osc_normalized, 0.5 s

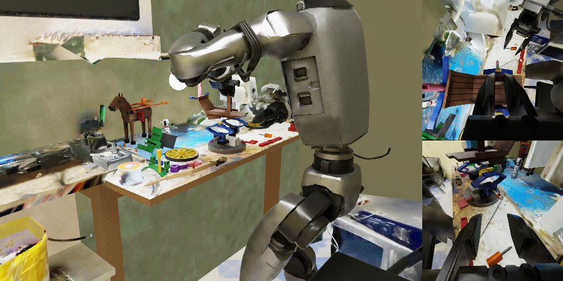R 208 -101 53, 32 90 -31, 94 -34 -1, 37. L 227 17 151, 16 -69 -70, -97 -22 -1, 12. Camera -363 749 302, 64 -71 -29, -74 -67 0

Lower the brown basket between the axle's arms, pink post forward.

[0.000, 0.000, 0.000, 0.000, 0.000, 0.000, 0.09, 0.000, 0.000, -0.064, 0.001, 0.000, 0.004, 1.00]
